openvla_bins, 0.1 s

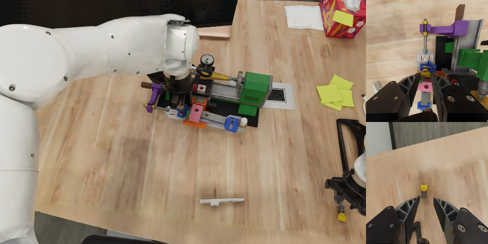R 459 226 712, 13 66 74, -95 -14 29, 30. L -3 -59 782, 6 47 88, 21 -87 45, 22. Camera 802, 0 -47 -88

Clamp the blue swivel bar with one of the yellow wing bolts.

128 128 128 128 128 128 97 128 130 130 128 128 128 55
